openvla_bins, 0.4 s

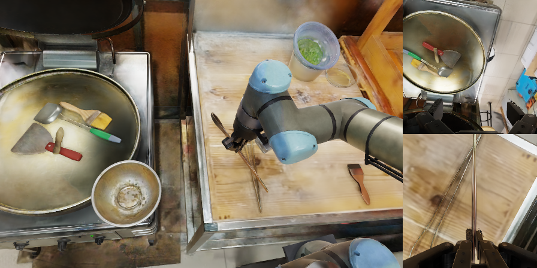R 106 40 767, -10 49 87, -84 42 -34, 7. L -567 -27 325, -22 -1 97, -96 15 -22, 87. Camera 830, 12 -48 -87

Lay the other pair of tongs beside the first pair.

205 145 151 120 159 191 0 128 128 128 128 128 128 255
